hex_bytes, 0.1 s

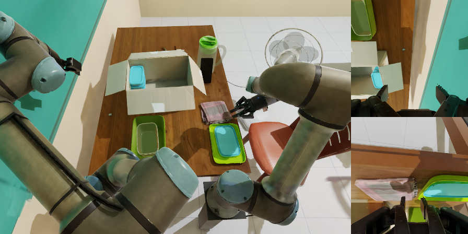R 313 892 632, -82 56 -13, 16 0 -99, 31. L -399 514 547, -5 88 48, -100 -1 -8, 88. Camera 950, 0 83 56, 100 0 0

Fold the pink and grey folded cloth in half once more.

818804823800800800A51800800800800800800000
